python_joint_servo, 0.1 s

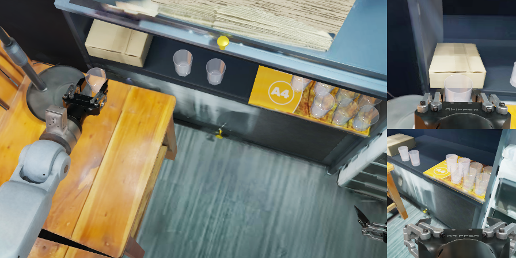R joints -112 77 73 136 17 -32 -38, 295 -339 128, 78 19 -60, 26 -97 2, 104. L joints 29 -34 17 -86 -61 12 -2, 661 282 81, 84 -31 -45, -34 -94 0, 48. Camera 124 84 1196, 33 -3 -95, -9 -100 0
right.servo_j([-1.952, 1.347, 1.272, 2.372, 0.296, -0.563, -0.670])
right.gripper.move(0.104)
left.servo_j([0.498, -0.601, 0.302, -1.495, -1.071, 0.209, -0.031])
left.gripper.move(0.048)

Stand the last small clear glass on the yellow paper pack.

left.servo_j([0.507, -0.597, 0.271, -1.518, -1.067, 0.222, -0.033])
left.gripper.move(0.030)
